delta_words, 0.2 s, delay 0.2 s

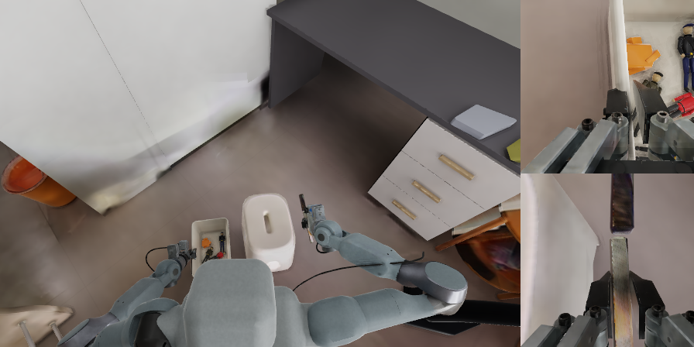R 217 1204 439, -9 86 50, 98 0 18, 15. L -327 1430 354, 14 85 51, 97 -21 7, 8. Camera 1542, 1 87 49, 100 -1 0

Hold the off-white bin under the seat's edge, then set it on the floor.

R right 21 down 59 ccw 2 close 15 L left 1 down 7 tipaway 0 close 8
